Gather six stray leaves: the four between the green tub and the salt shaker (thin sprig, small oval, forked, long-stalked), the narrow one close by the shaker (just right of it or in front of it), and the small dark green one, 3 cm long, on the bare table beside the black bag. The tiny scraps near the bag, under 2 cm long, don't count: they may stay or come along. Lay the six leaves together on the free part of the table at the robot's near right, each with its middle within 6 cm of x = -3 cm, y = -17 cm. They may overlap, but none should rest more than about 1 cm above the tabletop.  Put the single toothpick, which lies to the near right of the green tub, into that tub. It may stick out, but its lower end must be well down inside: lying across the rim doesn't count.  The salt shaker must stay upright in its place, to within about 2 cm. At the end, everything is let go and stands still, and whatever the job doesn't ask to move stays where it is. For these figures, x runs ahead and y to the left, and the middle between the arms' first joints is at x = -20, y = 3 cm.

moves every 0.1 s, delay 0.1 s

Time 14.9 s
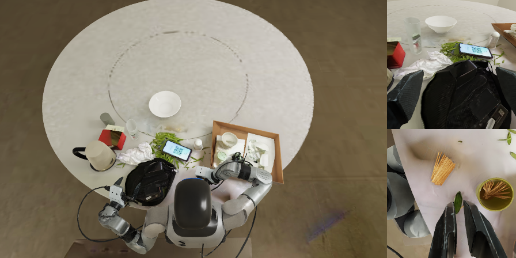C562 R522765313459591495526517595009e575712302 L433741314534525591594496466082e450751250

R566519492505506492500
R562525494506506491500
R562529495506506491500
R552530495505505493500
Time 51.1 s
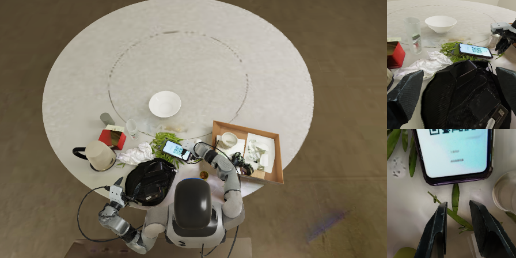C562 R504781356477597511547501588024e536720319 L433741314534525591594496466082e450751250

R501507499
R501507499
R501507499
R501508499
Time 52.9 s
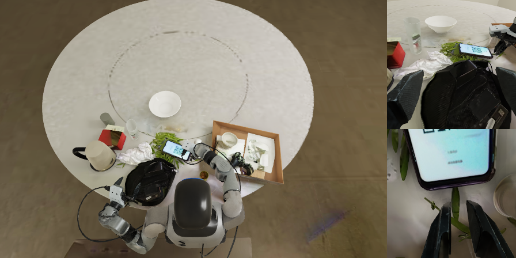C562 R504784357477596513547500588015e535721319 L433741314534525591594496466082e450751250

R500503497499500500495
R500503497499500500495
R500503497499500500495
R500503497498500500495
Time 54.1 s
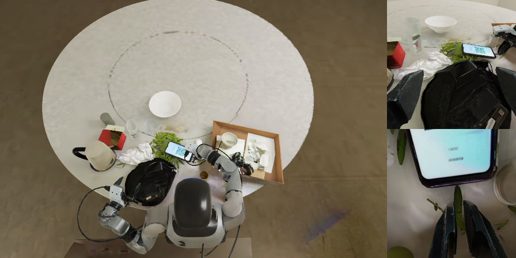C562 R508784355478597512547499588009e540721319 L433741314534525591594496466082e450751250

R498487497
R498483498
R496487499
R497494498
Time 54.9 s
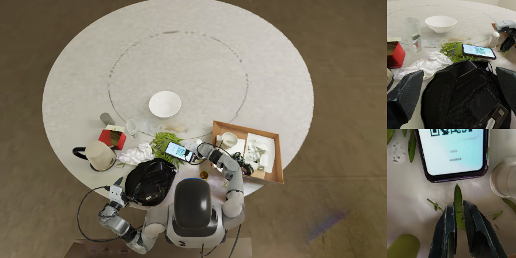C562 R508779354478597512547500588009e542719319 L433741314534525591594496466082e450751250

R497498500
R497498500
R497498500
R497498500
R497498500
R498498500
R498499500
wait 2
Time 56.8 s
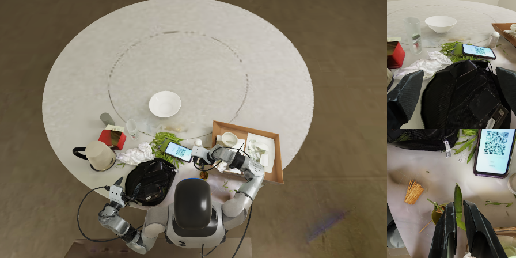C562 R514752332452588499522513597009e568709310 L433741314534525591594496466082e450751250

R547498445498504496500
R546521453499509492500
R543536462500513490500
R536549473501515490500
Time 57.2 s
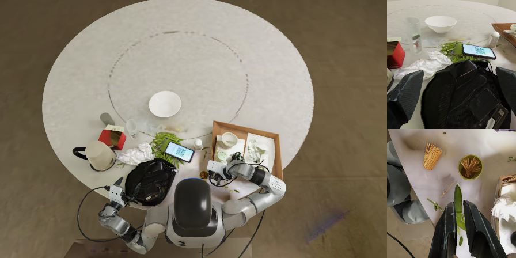C562 R532758315462592503535512593009e582706294 L433741314534525591594496466082e450751250

R532554481502516490500
R527552489503514491500
R527547492503513491500
R522536494502510493500
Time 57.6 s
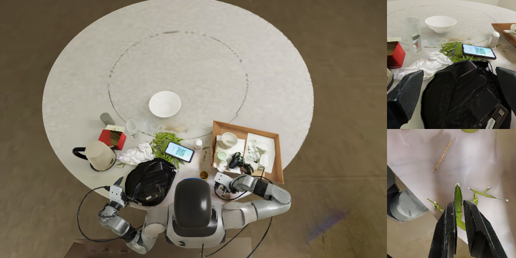C562 R542776310473596511551505586009e585709286 L433741314534525591594496466082e450751250

R519528493501508494500
R512516494500505496500
R507509495499502498500
R504505495
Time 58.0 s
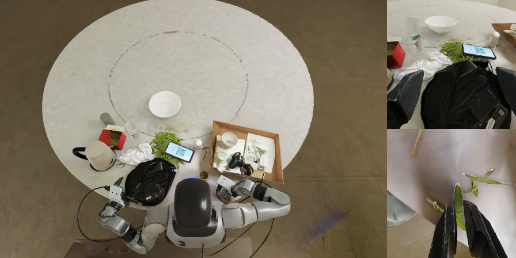C562 R546782309478596515557500582009e585712284 L433741314534525591594496466082e450751250

R503504494
R502504493
R502504493
R502504493498501499514
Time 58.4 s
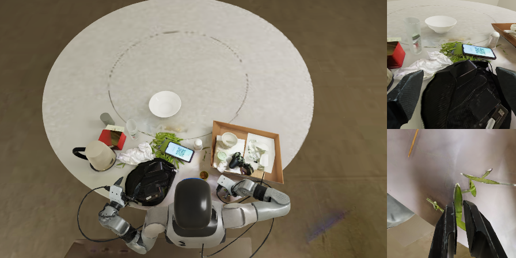C562 R546782310479596515557500582009e585712284 L433741314534525591594496466082e450751250

R502504493498501499510
R502504492498501499505
R502503491497500500500
R502503491497500500500
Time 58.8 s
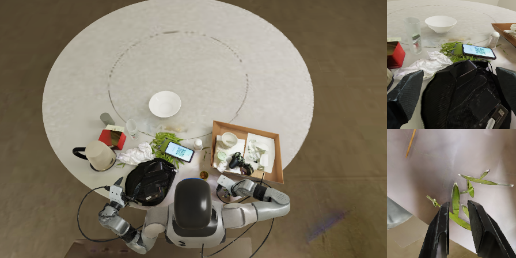C562 R547782310479596517557498582019e585712284 L433741314534525591594496466082e450751250

R502503491497500500500
R502504492497500500500
R502504492497500500500
R502504492
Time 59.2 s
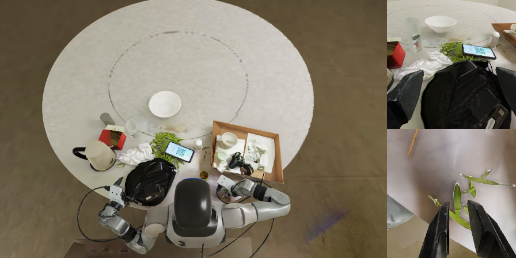C562 R546782310478596516557499582019e585712284 L433741314534525591594496466082e450751250

R503503493
R503503492
R503504492
R503504492
R502504492
R503504493
R503504492497501499500
R503503493
R503503492
R502503492
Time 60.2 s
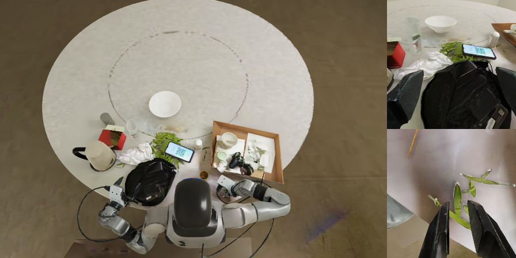C562 R547782310479596516557499582019e585712284 L433741314534525591594496466082e450751250

R502504493
R502504492
R502503492
R502503493
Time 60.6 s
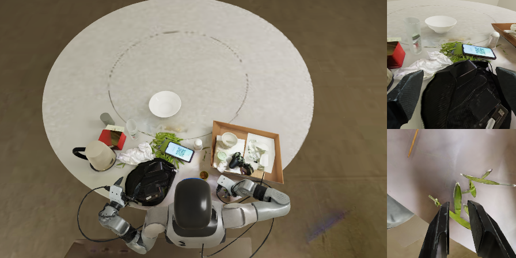C562 R547782310479596516557499582019e585712285 L433741314534525591594496466082e450751250

R503503493
R503503492
R502503492
R502503493
R502503492
R502503492
R502503493
R502503492
R497498494497494500500
R491492496496488500500
R482482498494477500500
R477476498493470500500
R472471501492464497505
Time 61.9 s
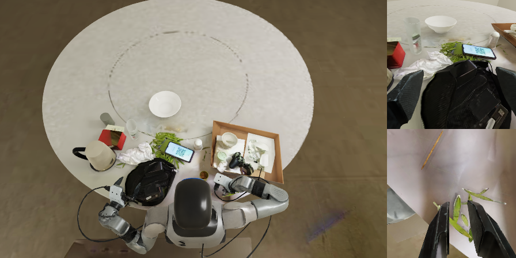C562 R539774313473596508535502594019e582711292 L433741314534525591594496466082e450751250

R469470505492462495505
R468474516493461490500
R470480526495463487500
R473491540499465484500
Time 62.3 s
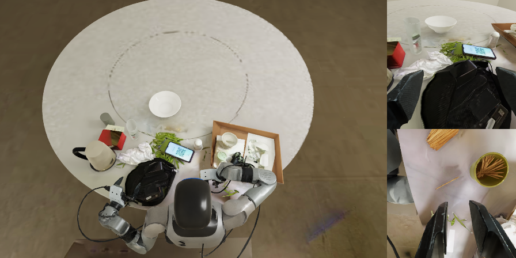C562 R523761319479598491483505598023e569707309 L433741314534525591594496466082e450751250

R476500549501466483500
R484512556505468482500
R492519560508470482500
R502526557510472483500
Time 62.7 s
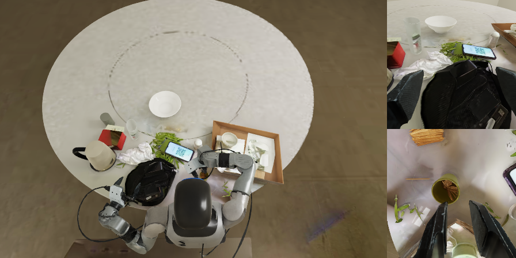C562 R513762334499600490448508585023e552702319 L433741314534525591594496466082e450751250

R508529555511472483500
R516529547511475485500
R521529540510478486500
R522523531508484490500
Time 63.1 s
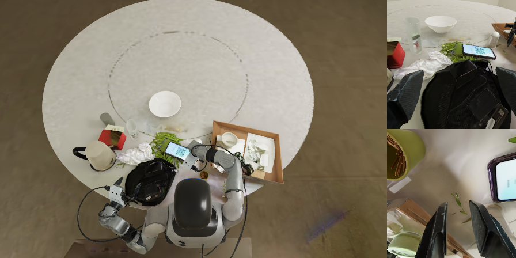C562 R513773352518598507422510561023e538708321 L433741314534525591594496466082e450751250

R520518523506487492500
R516510514504494495500
R510506507502498496500
R507503503
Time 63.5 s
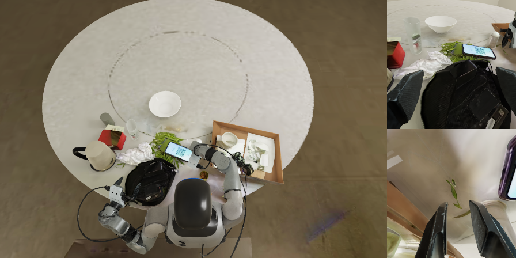C562 R516777357522597514415511552023e536712321 L433741314534525591594496466082e450751250

R507502502
R507502502
R507502502
R507502502
R507502501
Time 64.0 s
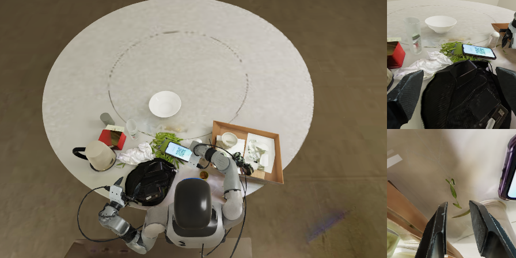C562 R516777357522597514415511552023e536712321 L433741314534525591594496466082e450751250

R507502501
R505501501
R505501501
R504501501
R504501501
R504501501
R504501501
R504501501
R504501501
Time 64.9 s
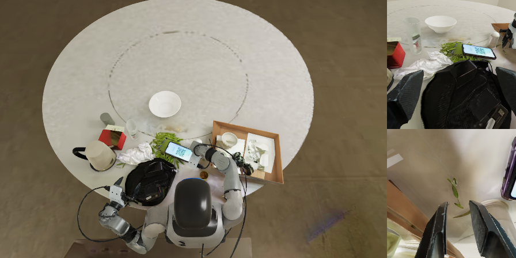C562 R517778357523596515416512552023e536712321 L433741314534525591594496466082e450751250

R503501501
hold
hold
hold
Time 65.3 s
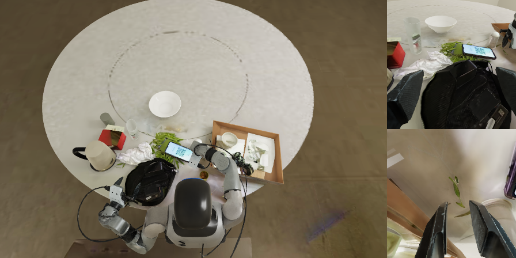C562 R518778358524596515416512553023e536712321 L433741314534525591594496466082e450751250

hold
R500502499
R501504499
R501505499
R500505499
R500504499
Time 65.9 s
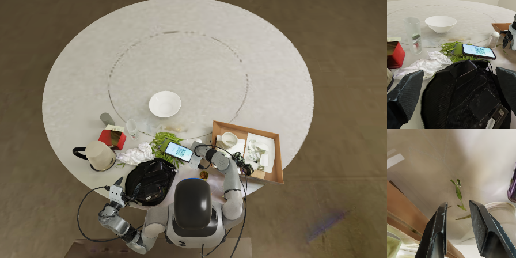C562 R518780357524596514416513553023e536713321 L433741314534525591594496466082e450751250

R500505500
R499505500
R500506500
R500505501
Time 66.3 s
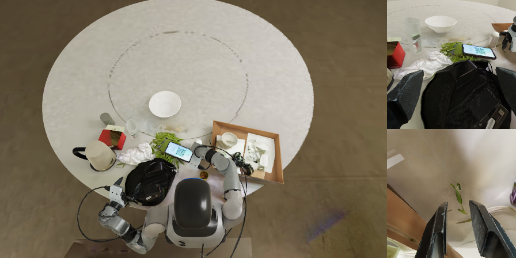C562 R519781357524596514416513553023e536714320 L433741314534525591594496466082e450751250

R500504500
R499504500
R500505500
R500506501
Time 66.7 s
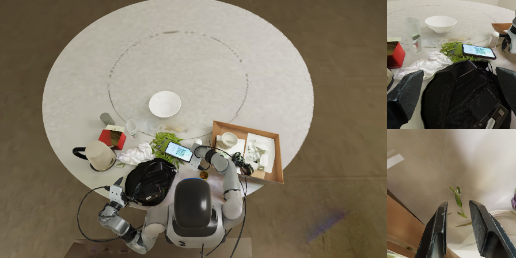C562 R518783357524596514416513553023e535715320 L433741314534525591594496466082e450751250

R500506501
R500505501
R500500500
R500500500
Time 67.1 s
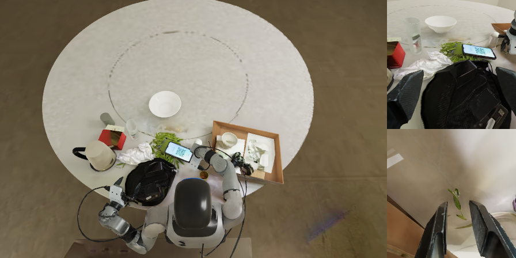C562 R518784357524596515416512553023e534716320 L433741314534525591594496466082e450751250

hold
hold
R499502499
R500504499
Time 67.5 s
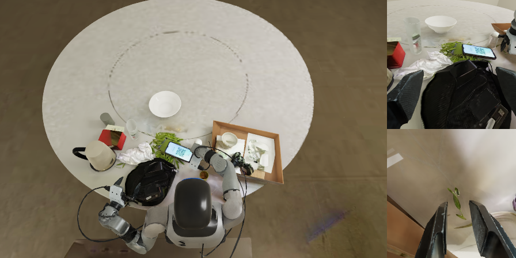C562 R518784357524596515416513553023e534717320 L433741314534525591594496466082e450751250

R500504499500500500495
R500504499500500500495
R500503498500500500494
R501503497499500500494
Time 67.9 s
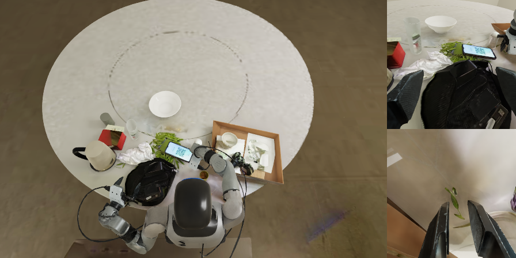C562 R518784358523596516416512553018e534717320 L433741314534525591594496466082e450751250

R502503497499500500494
R502503497499500499494
R502503497499500499495
R502503497499500499495
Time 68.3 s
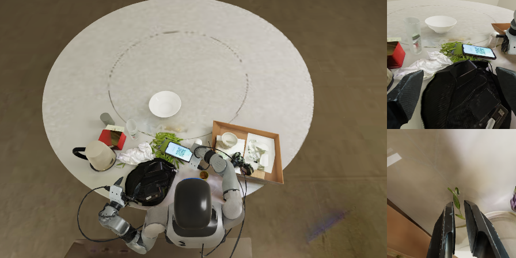C562 R518784358523596516416511553008e534717320 L433741314534525591594496466082e450751250

R501503497499500500495
R501503497499500500495
R501503497499500500495
R501503497499500500495
R501498497499500500507
R501494497
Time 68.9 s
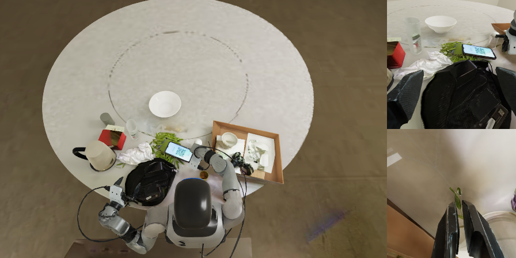C562 R518784358523596516416511553006e534716320 L433741314534525591594496466082e450751250

R500486497
R498478500
R496483499
R496492498
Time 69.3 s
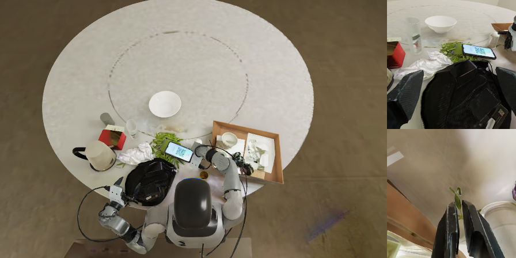C562 R519779358525596516416513553006e536713321 L433741314534525591594496466082e450751250

R497498498
R497497500
R497497500
R497497500
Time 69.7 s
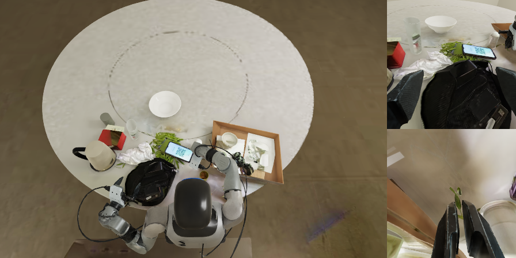C562 R519779357525596515416513553006e537712321 L433741314534525591594496466082e450751250

R497497501
R497497501
R497497501
R497497501
R497497501
R497497500
R497497500
R497498500
R498497501
R498497501
R498497501
R497497501
R497497501
R498498500
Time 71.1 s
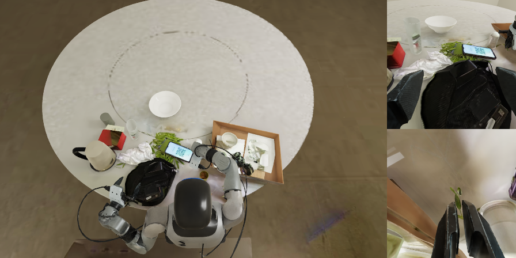C562 R519779357524596515416513553006e537712321 L433741314534525591594496466082e450751250

R498498501
R498498501
R498499500
R498499500
R498499500
R492492494498501501500
R486486487497503502500
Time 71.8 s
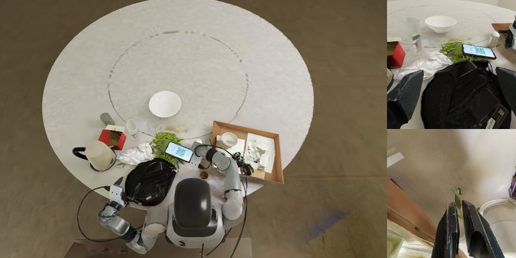C562 R519778357524596515416513553006e537710321 L433741314534525591594496466082e450751250

R481473476495505504500
R479463467494507505500
R487454458493509504500
R496450451493510504500
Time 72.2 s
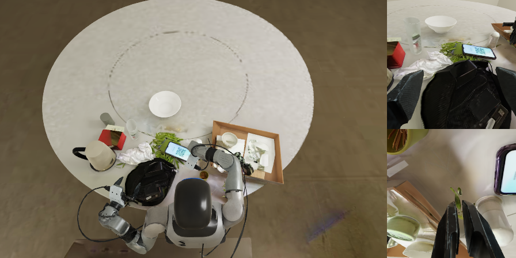C562 R514768350522597510420513558006e540704321 L433741314534525591594496466082e450751250

R514455447493511502500
R525461444493511501500
R538476444493511499500e537467478
R545486445494511499500e539473474
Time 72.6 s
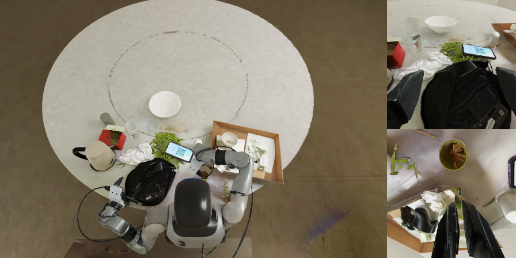C562 R523750332521598500430515570006e553690316 L433741314534525591594496466082e450751250

R552505448495511499500
R554518452497510500500
R551534462501507501500
R548545471505505501500
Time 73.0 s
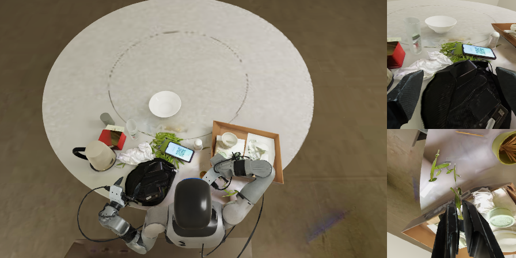C562 R543753317520598494443516580006e568687306 L433741314534525591594496466082e450751250

R540553485509501501500
R532555495511499500500
R522551505511497499500
R516544511511497499500
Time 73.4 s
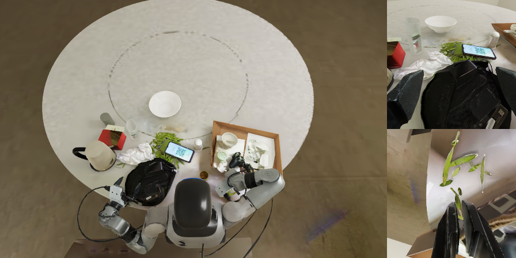C562 R555773313519598504445507583006e575695302 L433741314534525591594496466082e450751250

R510533514509498498500
R506525512506498498500
R503513507504499499500
R501505503
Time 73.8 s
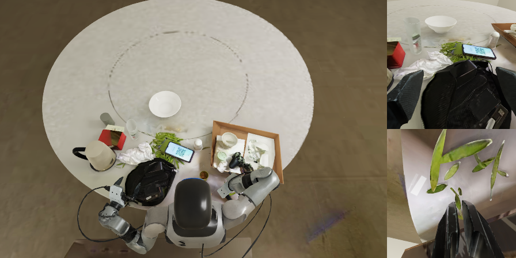C562 R558782318521597513443501582006e574702305 L433741314534525591594496466082e450751250

R499502499
R499502497
R499502496
R498502496
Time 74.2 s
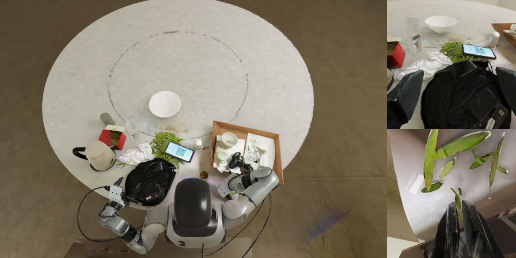C562 R558782319521597515443500582006e574703306 L433741314534525591594496466082e450751250

R498502496499499500514
R498501496499499500513
R498501495498499500508
R499502495
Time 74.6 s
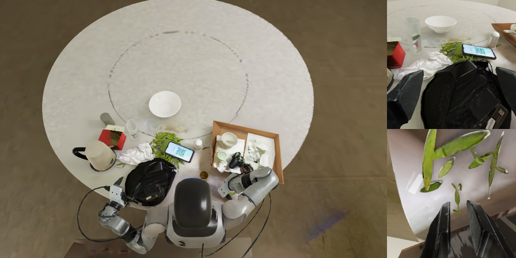C562 R558782319522596515443500582018e574703306 L433741314534525591594496466082e450751250

R498502496
R498501496
R498501496
R498501496
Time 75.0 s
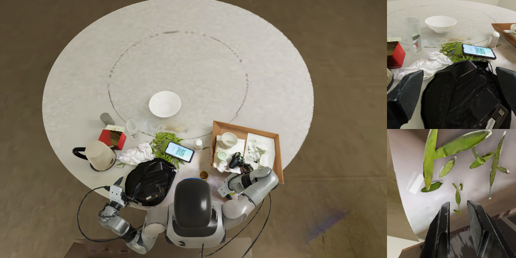C562 R558782319522597514443501582018e574703306 L433741314534525591594496466082e450751250

R498501495
R498501495
R498501496
R498501496
R498501496
R498501496
R498501496
R498501496
R498501496
R498501496
R498501496
R499501498
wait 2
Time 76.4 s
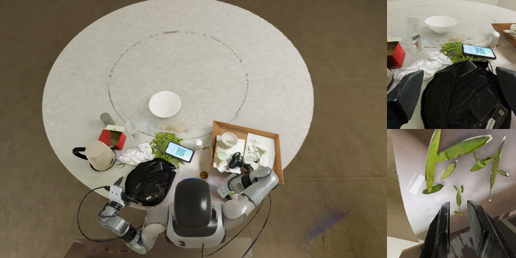C562 R558782318521597514443501582018e574702305 L433741314534525591594496466082e450751250

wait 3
R495491497501501503500
R491481495502501505500
R484463497502504508500
R480452500501507510500
R474446509501511512495
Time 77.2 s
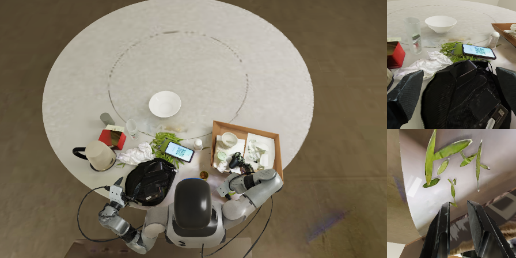C562 R554771319515597518448493585018e576697302 L433741314534525591594496466082e450751250

R468447518501512513495
R462454533503514512494
R460462543506516512495
R458474553510517511495
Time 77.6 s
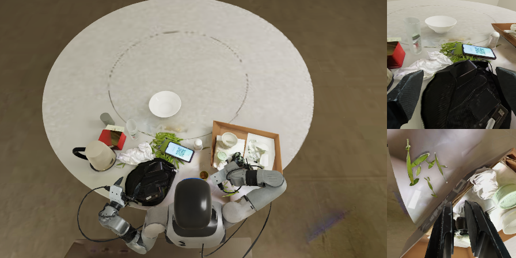C562 R541755328504598519460484590010e573690302 L433741314534525591594496466082e450751250

R459481560514518510495
R460494564517519509495
R465503566519520508500
R474518566522521507500
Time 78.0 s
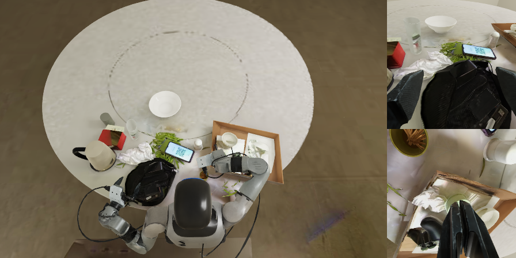C562 R526755347499594534479467592000e560696314 L433741314534525591594496466082e450751250

R482526565524522505500
R494534559525521502500
R502536555526521499500
R508529544522517497500
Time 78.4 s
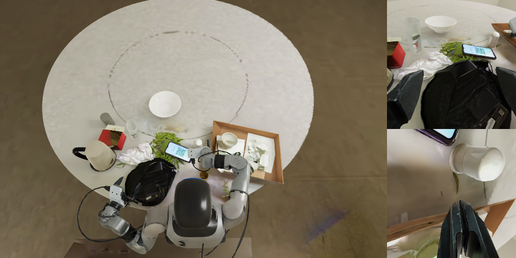C562 R519772364506584554500446584000e547713319 L433741314534525591594496466082e450751250

R509521535519513495500
R508509527514508495500
R505505519510506496500
R505498514507503497500
